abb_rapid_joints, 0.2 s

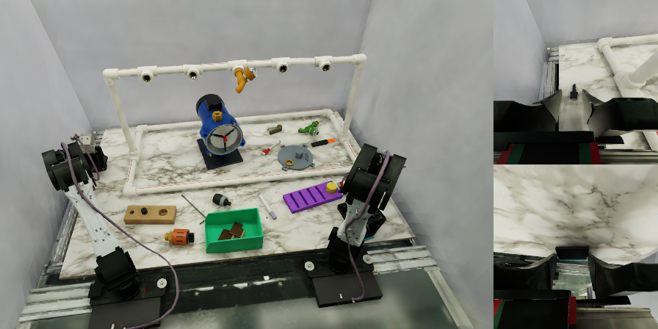R joints -40 79 32 -42 1 -53, 103 -427 13, 0 0 -100, 22 -97 0, 62. L joints 27 136 71 54 33 6, 554 492 42, 98 -11 -16, -11 -99 -1, 44. Camera -425 22 886, 71 -9 -70, -12 -99 0
T_ROB_R: MoveAbsJ [-40.4,79.2,31.8,-42.3,0.6,-52.7], vmax, fine, tool0;
T_ROB_R: g_MoveTo 61.6;
T_ROB_L: MoveAbsJ [26.6,136.1,71.2,54.5,32.7,5.7], vmax, fine, tool0;
T_ROB_L: g_MoveTo 43.9;

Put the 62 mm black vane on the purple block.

T_ROB_R: g_MoveTo 20.6;
T_ROB_L: MoveAbsJ [26.5,137.3,70.8,55.5,31.6,5.1], vmax, fine, tool0;
T_ROB_L: g_MoveTo 44.4;
